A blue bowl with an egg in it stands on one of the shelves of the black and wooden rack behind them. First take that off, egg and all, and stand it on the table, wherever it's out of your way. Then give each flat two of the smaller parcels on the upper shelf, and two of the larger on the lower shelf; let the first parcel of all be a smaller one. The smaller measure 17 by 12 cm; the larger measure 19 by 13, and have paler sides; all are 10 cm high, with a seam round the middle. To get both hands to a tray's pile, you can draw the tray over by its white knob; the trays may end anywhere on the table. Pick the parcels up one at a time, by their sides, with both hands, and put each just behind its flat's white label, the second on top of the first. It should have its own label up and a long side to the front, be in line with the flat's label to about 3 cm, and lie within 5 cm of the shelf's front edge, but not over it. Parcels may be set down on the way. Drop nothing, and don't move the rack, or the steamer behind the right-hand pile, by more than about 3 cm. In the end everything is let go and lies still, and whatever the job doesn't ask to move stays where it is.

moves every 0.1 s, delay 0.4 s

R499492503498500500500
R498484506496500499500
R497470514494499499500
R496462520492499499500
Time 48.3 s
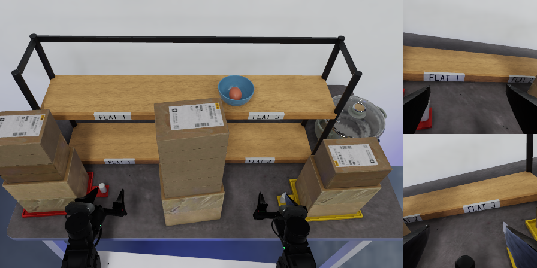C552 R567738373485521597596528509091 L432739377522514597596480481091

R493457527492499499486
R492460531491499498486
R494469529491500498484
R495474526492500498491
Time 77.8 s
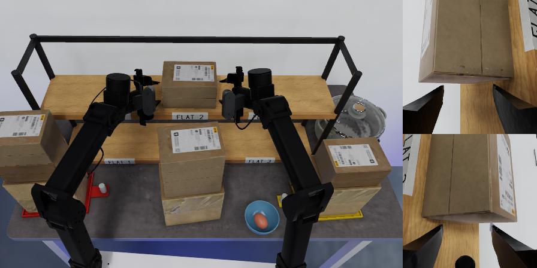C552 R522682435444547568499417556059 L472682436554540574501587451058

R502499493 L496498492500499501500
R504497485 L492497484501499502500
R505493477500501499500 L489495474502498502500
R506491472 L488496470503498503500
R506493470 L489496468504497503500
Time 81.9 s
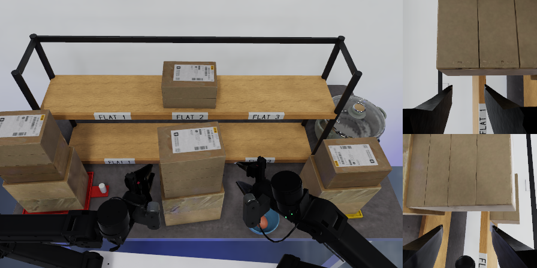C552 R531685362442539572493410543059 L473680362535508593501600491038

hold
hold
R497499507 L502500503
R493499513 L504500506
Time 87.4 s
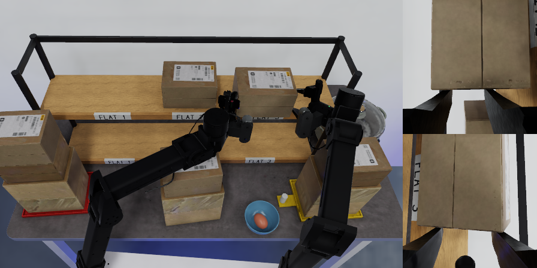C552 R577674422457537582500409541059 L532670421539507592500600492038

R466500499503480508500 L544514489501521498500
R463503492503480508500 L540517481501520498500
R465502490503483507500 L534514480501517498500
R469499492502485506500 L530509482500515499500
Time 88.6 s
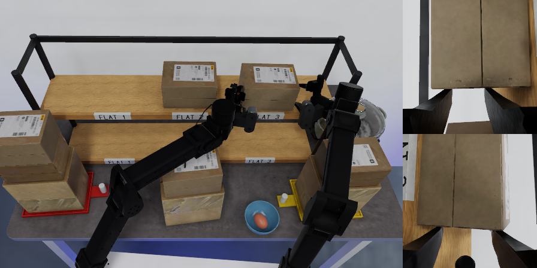C552 R583682434457537582500409542059 L538679435540508591500600492038

R503504501 L498500501501500499500
R504504501499499500500 L496502503500499500500
R506505501 L494503504500498501500
R504505501498500500500 L495503504
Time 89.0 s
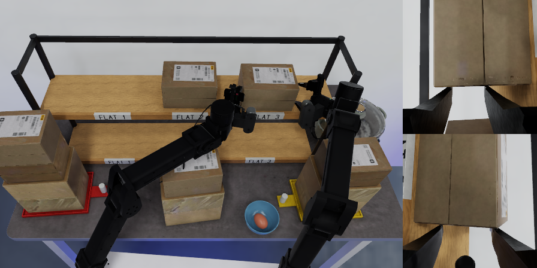C552 R583681435457537582499409541059 L537678434540507591500600492038

R502506501 L498504503
R500506500 L500504503
R500506500 L500504503
R500506500 L500504503
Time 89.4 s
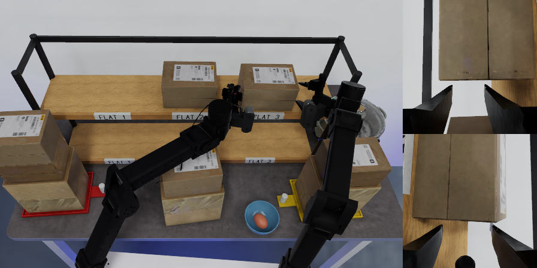C552 R585681435457536583499408540059 L535677434540506591501600493038

R500506500 L501504502
R500504500 L501503502
R500502500 L501503501
L501503501
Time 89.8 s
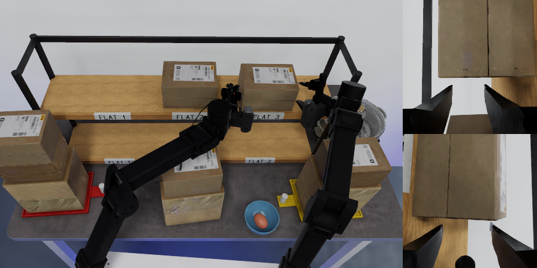C552 R585681435457537583499408540059 L535677434539506592501600493038

hold
hold
hold
hold
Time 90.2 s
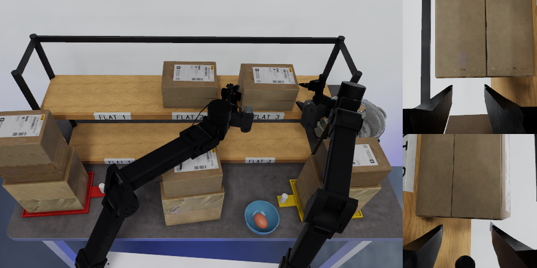C552 R585682435457538582499409542059 L535678434539507592500600493038

hold
R501499492500501500500 L493496494
R502498484 L487493488500500502500
R502496476501502501500 L480486482501501503500
R501497473 L477483478502502503500
R497498474502501502500 L476485476502502503500
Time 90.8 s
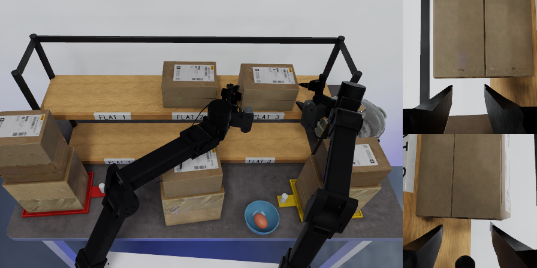C552 R585683435457538582499409542059 L534679434539507592500600492038

R493499475 L476487475502502503500
R487500477502499502500 L477489474502502503500
R485501478 L477490474502502503500
R482503480501498501500 L477491474503502503500
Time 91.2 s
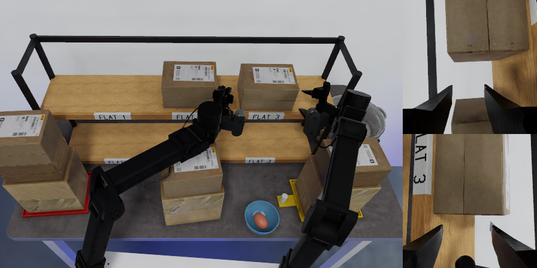C552 R586682426458537583501409541059 L526675428539508592496600493038

R481504480502498501500 L476492474503502503500
R480506481502497501500 L475493473503502502500
R479505482502497501500 L475494473503502502500
R478506482502496500500 L475495473504502502505
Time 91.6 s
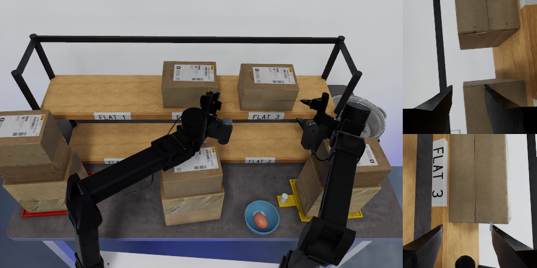C552 R582683416457535583502408540059 L517671418541508591491600495038

R479506482502497500500 L476497473504502502505
R480507482502497501500 L475497473504502502500
R480508482503497501500 L475498473504502501500
R481508482503497501500 L475499474504502501500
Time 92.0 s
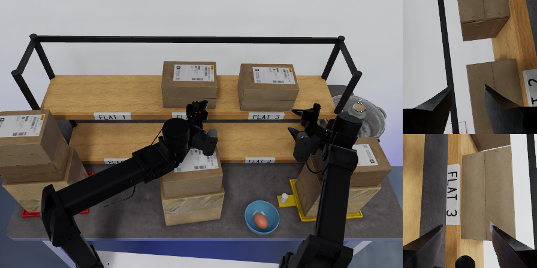C552 R574685409453533582501408538059 L508670408543506590488599499038

R480507482503497500500 L475501474504502501500
R480507482503497500500 L475503473504502501500
R481507482503497501500 L476505473504502501500
R482508482503497501500 L476507473505503501505
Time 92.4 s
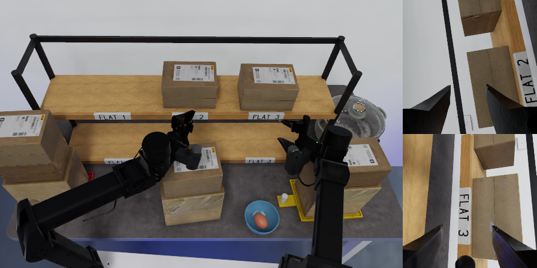C552 R566689401448531580499407536059 L499669398545503589485599504042

R481508481503497501500 L476508474505503500505
R481508481503496501500 L477510474505502499505
R482508481503496501500 L479512474505502499500
R482508480503496501500 L480515475506503499500
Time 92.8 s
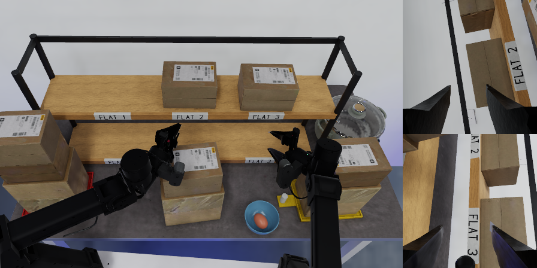C552 R558693394443528577498406533059 L489671388548499588484598509043

R482508480503496501500 L481516475506503498500
R482508480504496502500 L484518476506503498500
R483509480504496502500 L485520477505503497500
R484508480504496502500 L487522478505503497500
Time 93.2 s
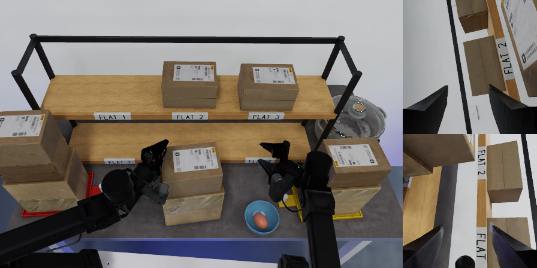C552 R550697386437525573496405530059 L481677378551494586484597516049

R484508481504495502500 L489523478505504497500
R484508481504495502500 L491524479505504497500
R486508481504496503500 L492522480505504497500
R492504488503498502500 L494513487503502497500
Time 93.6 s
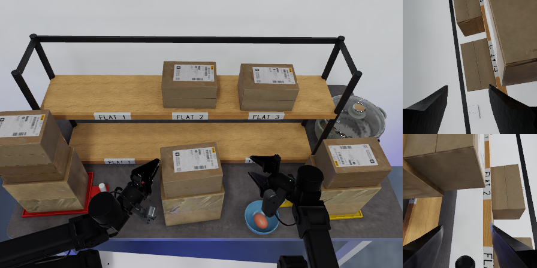C552 R542701377431521569496403526059 L476686369554488583486596522049

R494502491502499502500 L495510490503502497500
R494502491503498502500 L496511490503502497500
R494503491502498502500 L496512490502503498500
R495502493502499502500 L496508492502502498500
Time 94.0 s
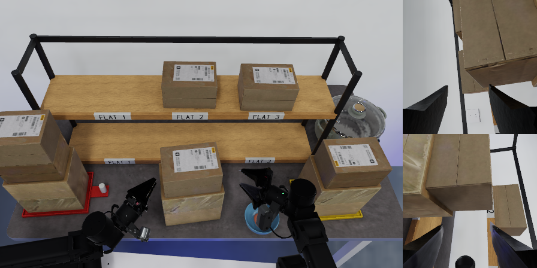C552 R536705369424517563496403522059 L474696361559483579489595528049

R497500496 L497505494
R498500497502500501500 L498505495501501498500
R499500497 L497504496
R498500496502500501500 L497505496501501498500
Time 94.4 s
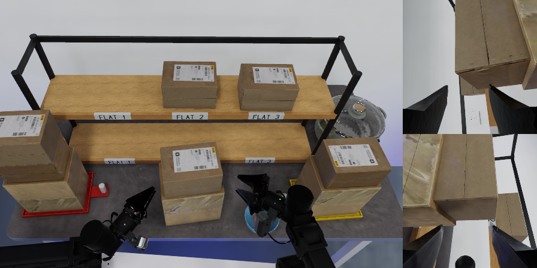C552 R533707366422515560496402520059 L473701357561480577492595531049

R498500496502500501500 L497505496
R499500497 L498505495501502499500
R499499498501500501500 L498503496
L499502497
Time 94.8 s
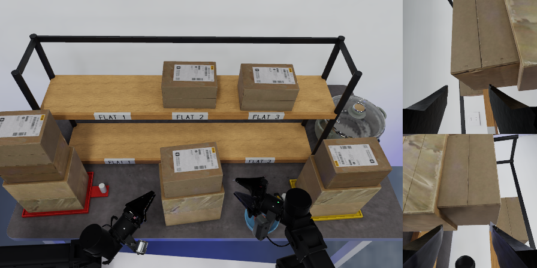C552 R532708364420514559497402519059 L473704356562479576493594532049

R501498500 L499501498
hold
hold
hold
